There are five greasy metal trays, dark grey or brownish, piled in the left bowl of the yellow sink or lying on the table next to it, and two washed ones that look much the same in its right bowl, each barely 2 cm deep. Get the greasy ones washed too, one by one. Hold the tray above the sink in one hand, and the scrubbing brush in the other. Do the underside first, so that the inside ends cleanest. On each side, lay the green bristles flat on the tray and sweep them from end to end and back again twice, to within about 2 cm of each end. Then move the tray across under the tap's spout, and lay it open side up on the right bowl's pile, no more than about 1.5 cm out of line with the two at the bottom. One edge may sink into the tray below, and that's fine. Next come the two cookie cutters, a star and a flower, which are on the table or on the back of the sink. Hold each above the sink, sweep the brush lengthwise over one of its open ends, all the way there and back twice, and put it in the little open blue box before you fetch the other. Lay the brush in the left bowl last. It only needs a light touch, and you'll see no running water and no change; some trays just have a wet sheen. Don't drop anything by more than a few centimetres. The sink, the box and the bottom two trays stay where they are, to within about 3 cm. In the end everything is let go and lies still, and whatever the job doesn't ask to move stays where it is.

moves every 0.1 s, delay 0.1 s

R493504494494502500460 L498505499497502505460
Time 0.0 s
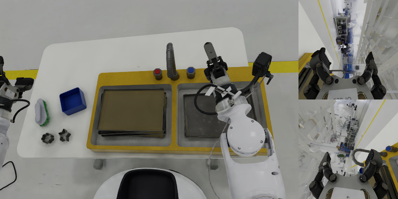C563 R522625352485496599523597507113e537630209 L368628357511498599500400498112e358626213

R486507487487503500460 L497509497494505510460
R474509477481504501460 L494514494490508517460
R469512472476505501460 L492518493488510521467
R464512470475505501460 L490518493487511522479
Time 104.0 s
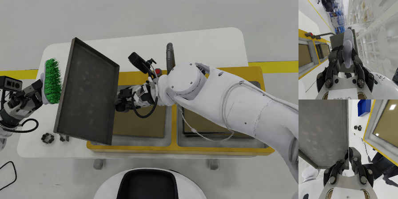C563 R446641325409540512541591509002e555587267 L409621335581479555489403478022e339613222

R491485514510488507499e478509511 L539499517
R494491507505494505499 L520499510
R496496504 L508497504
R498497501 L500499502
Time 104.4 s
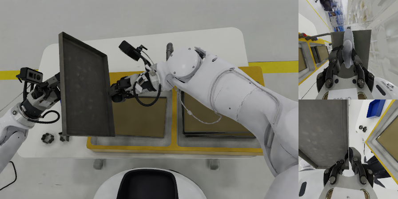C563 R443637328406533502532592524002e548590271 L422621339581477555488403478022e346619229

R499496501
R499496501
R499497501
R499497501
R499497501
R499497501
R499497501
R499498501
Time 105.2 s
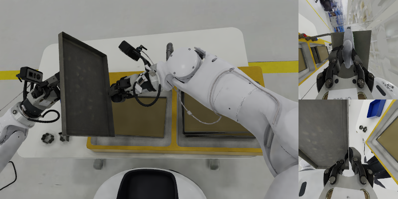C563 R443637328405532503532592524002e548590271 L422621340581477555488403478022e346619229

hold
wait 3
L507498500
L513497500
L515496499
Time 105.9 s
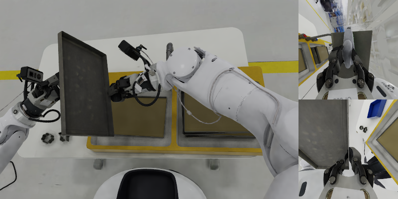C563 R443636328405532503532592524002e548590271 L424621340580477555488403478022e347619229

L513497499
L510497498
L507498498
L508501484
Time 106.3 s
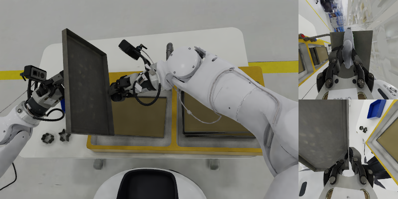C563 R443636329405532503532592524003e548590271 L426620341580477556488403478022e347620228

L509504470
L512509450
L512512440
L512513438
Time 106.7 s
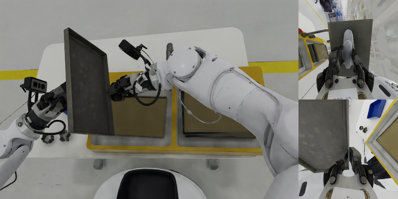C563 R443636329405532503532592524003e548590271 L428622328580477556488403477022e345619221

L510512442
L506508463
L504505481
L499498508
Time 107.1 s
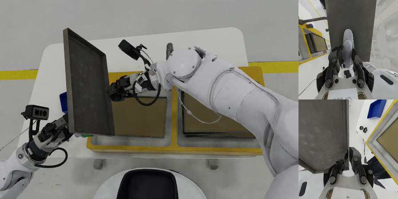C563 R443636329405532503531592525003e548590271 L431626310580477555488403478022e343615209

L497494525
L494489545
L493487555
L493485557
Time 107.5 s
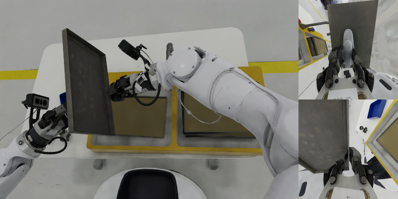C563 R443636329405532503531592524003e548590271 L429624325580478555488403479022e345618218

L494485554
L497489534
L499493516
L504501489
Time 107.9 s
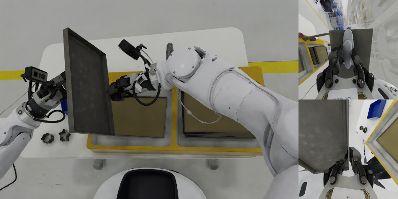C563 R443636329405532503532592524003e548590271 L427620340580477555488403478022e347620227

L507505472
L510509451
L511512440
L511513439
